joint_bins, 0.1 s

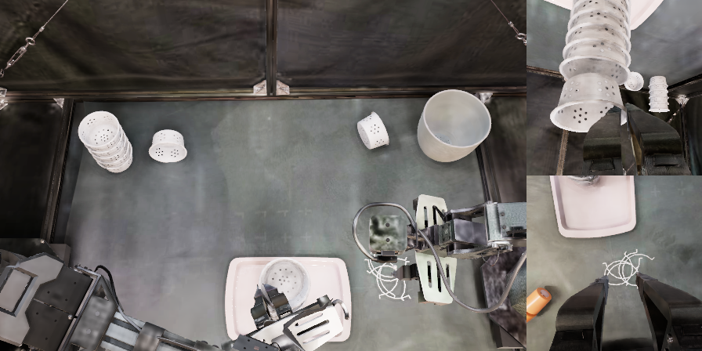R joints -4 -26 44 -1 52 2, 25 -190 157, 3 32 -95, 100 -8 1, 26. L joints -19 40 -40 37 117 51, -31 16 209, 66 23 -72, -42 90 -9, 2. Camera -172 11 955, 40 1 -92, 0 -100 -1

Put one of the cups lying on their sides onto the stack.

128 128 128 128 128 128 109 128 129 129 127 127 127 0
